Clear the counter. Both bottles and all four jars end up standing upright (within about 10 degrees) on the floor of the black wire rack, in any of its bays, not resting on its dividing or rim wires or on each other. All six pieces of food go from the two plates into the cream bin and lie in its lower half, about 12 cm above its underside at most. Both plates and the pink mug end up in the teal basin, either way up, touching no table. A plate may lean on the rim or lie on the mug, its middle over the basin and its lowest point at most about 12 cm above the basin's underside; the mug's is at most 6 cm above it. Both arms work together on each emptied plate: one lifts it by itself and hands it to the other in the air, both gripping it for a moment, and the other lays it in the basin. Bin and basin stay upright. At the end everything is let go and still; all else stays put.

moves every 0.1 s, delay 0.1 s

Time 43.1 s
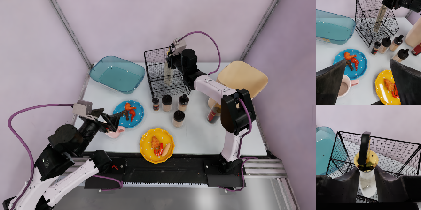C559 R509646418456510589590500544026 L444634327537510592592481465086

R500507500
R500506500
R500506500
R500506500
R500506500
R500500500500500500490
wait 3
R500501500500500500526
R500501500500500500526
R500501500500500500524
R499489503505500502500
R498481505508500504500
R498481505508500504500
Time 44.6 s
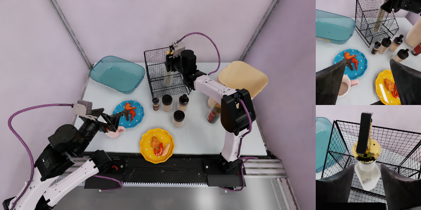C559 R510652417457519588590500544051 L444634327537510592592481465086

R498481505508500504500
R504480493507500503500
R510481480506500503500
R517481467504501502500
R522474460503502501500
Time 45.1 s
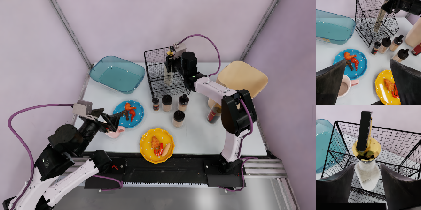C559 R511652414456516589590500544051 L444634327537510592592481465086

R517474471503502502500
R520475473502505501500
R524482472499508499500
R530491466496510498500
R535489463495513497500
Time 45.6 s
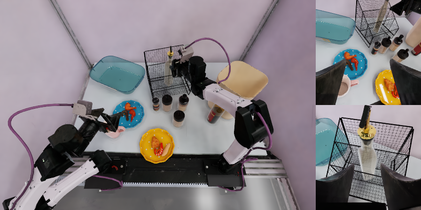C559 R518647402459516590591500542051 L444634327537510592592481465086

R535487462496514497500
R535489462495515497500
R528495470495512497500
R529499470495513497508
R531502469495514496508
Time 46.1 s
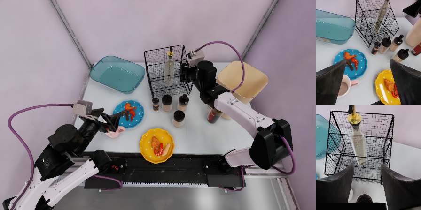C559 R528642389470520593595499530052 L444634327537510592592481465086

R534503463495516496506
R529498470497514497500
R531495470499515497500
R533497469499516497500
R536501464497517496500
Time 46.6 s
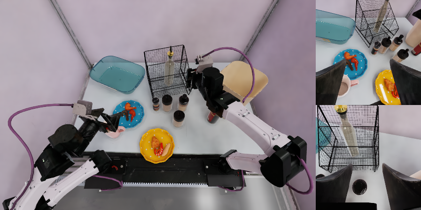C559 R538641377484524596598497518059 L444634327537510592592481465086

R531500470498515497500
R532497470499516497500
R534501468498517496500
R537504463497518495500
R533502469498516496500
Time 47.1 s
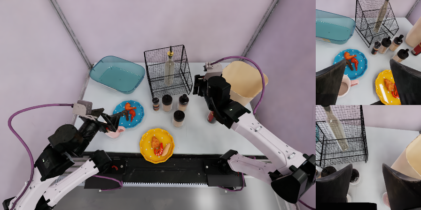C559 R547639365498525597600495503059 L444634327537510592592481465086

R535502469499517496500
R536504467499518495500
R539507463498519495500
R534505469499516495500
R537507469500517496500
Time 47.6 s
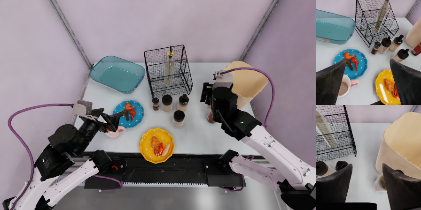C559 R556638353513524596599493489059 L444634327537510592592481465086

R537513468501518496500
R537516465501518496500
R532512473501515496500
R527514481504513497500
R522518488505511498500
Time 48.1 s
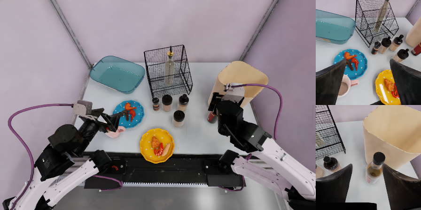C559 R565641342525520595597495475059 L444634327537510592592481465086

R516523491505509498500
R512515493506507500500
R510504496507506501500
R508501498507505502500
R507501499506505501500
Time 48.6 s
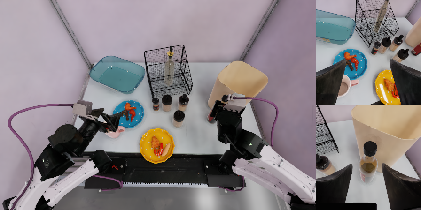C559 R569649339530516594595496470059 L444634327537510592592481465086

R506504499505504500500
R506505498504504499500
R506505498504504499500
R506503498504503498500
R506501499503503498500
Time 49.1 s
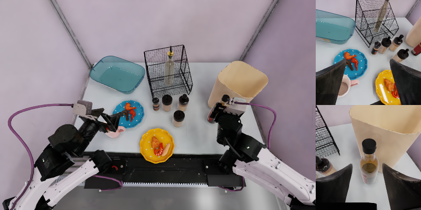C559 R570652339531512594595500469059 L444634327537510592592481465086

R505498499502503498500
R505496499501503498500
R505498499500503497500
R505498498500503497500
R505499498500503497500
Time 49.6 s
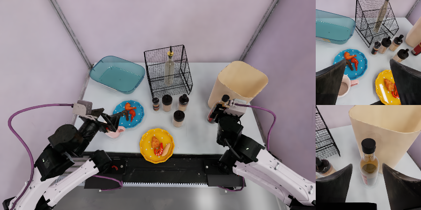C559 R570652339531510594595501468059 L444634327537510592592481465086

R503499499500502498500
hold
hold
hold
hold
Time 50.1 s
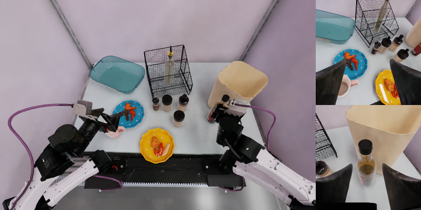C559 R572652338534509594594500466059 L444634327537510592592481465086

hold
R502502511
R504504520
R504504522
R500504523500497500500
R495501521501494501500
